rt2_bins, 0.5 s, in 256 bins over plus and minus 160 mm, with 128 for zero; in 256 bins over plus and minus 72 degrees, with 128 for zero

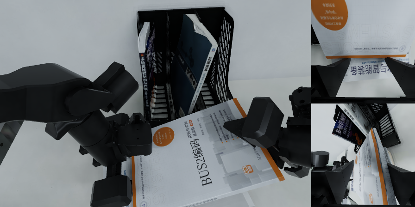R 223 -112 167, 64 57 -51, 3 -68 -73, 65. L 200 104 76, -1 -28 -96, -100 -9 4, 86. Camera 0 38 470, 72 1 -70, -2 -100 -3

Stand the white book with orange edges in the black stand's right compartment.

0 127 137 150 129 128 128 84 128 128 128 128 128 128 0
